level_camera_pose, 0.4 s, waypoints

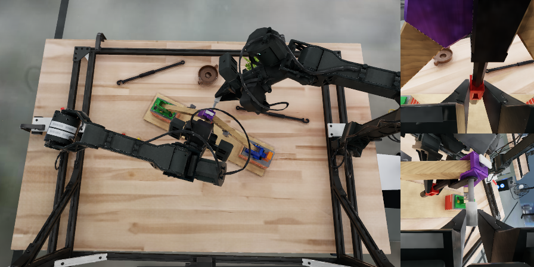R 54 663 258, -77 61 -17, -63 -71 31, 13. L 26 763 206, 38 50 78, 90 0 -44, 14. Camera 913, 0 97 23, 100 0 0
R514666314423561483437429531013 L506691301538550578590500456014

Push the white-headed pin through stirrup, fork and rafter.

R513666315424562482435429528000 L506691302538550578590500456000
